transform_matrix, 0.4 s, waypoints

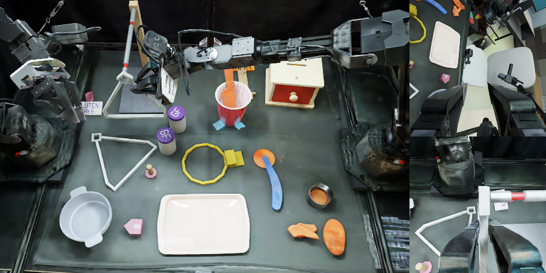R 87 181 202, -2 90 -43, 100 2 1, 9. L -91 241 322, -56 -64 -54, -66 -6 75, 30. Camera -427 -3 812, 52 1 -85, 3 -100 0
right matrix: -0.022 1.000 -0.016 0.087 0.429 0.023 0.903 0.181 0.903 0.013 -0.430 0.202; gripper: 0.009
left matrix: 0.507 -0.658 -0.557 -0.091 -0.770 -0.056 -0.635 0.241 0.387 0.751 -0.536 0.322; gripper: 0.030

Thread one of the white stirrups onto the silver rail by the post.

right matrix: -0.021 1.000 -0.015 0.094 0.429 0.023 0.903 0.182 0.903 0.012 -0.429 0.203; gripper: 0.000
left matrix: 0.507 -0.658 -0.557 -0.091 -0.770 -0.056 -0.635 0.241 0.387 0.751 -0.535 0.322; gripper: 0.028
